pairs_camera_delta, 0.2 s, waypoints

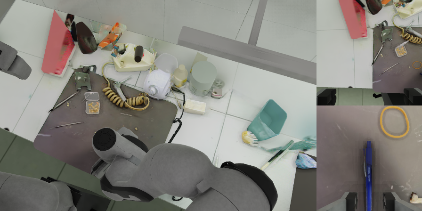R -154 196 1065, 0 35 93, 67 -69 27, 30. L -463 -107 863, 1 32 95, 93 33 -13, 78. Camera 1105, 0 -36 -93

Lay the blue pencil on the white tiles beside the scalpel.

R: position x=+0 y=+2 z=-1 rotation rx=-0.3 ry=+0.0 rz=+0.0 grip=-1 | L: grip=+1
